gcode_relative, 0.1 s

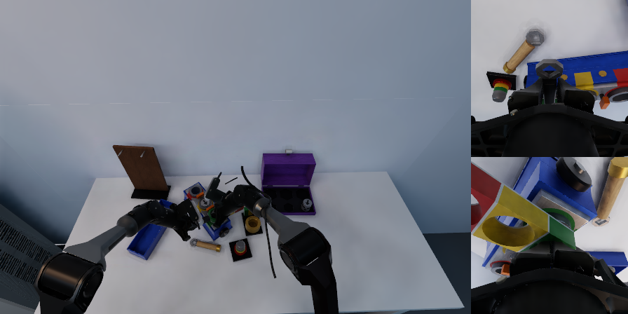R 386 12 103, 17 49 -85, -94 34 1, 0. L 344 96 102, 23 -44 -87, 89 45 1, 18. Camera -60 -53 916, 67 -2 -74, -3 -100 0

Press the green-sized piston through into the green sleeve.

T1 G91 G1 X0.0 Y0.0 Z0.0 A0.1 B0.2 C-0.2 S0.0
T2 G91 G1 X0.0 Y0.0 Z0.0 A0.0 B0.0 C0.0 S0.0
